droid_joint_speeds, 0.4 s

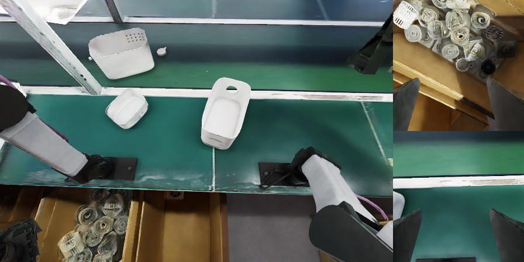R joints -34 45 74 -67 -27 -19, 188 -356 305, 84 -2 -55, -3 -100 0, 87. L joints 159 78 35 -22 18 32, -229 434 18, -26 42 -87, 84 54 2, 87. Camera -86 -7 558, 39 2 -92, 4 -100 -1

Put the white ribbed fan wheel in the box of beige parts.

[0.00, 0.00, 0.00, 0.00, 0.00, 0.00, 0.00, 0.00, 0.01, 0.00, 0.01, 0.00, 0.00, 0.00]
